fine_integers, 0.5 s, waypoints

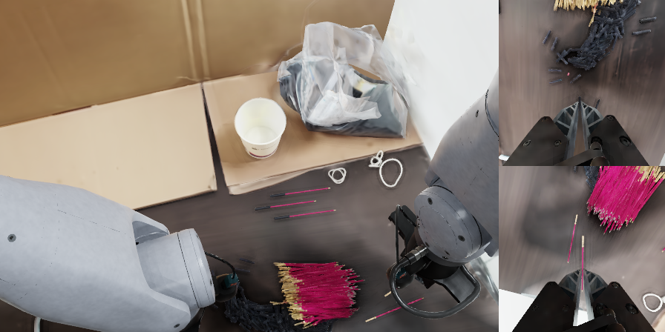R 261 -253 43, -3 -1 -100, 91 40 -3, 1. L 257 76 32, 6 0 -100, -99 -15 -6, 4. Camera 100 7 845, 41 -6 -91, -16 -99 0
26059,-25294,4264,-17045,-26159,321,50,25737,7600,3206,-23537,20175,-695,374

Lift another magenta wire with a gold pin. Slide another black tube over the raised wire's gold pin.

32417,-23172,9005,-18665,-24095,1352,0,28096,7073,6163,-22068,19591,-2659,0
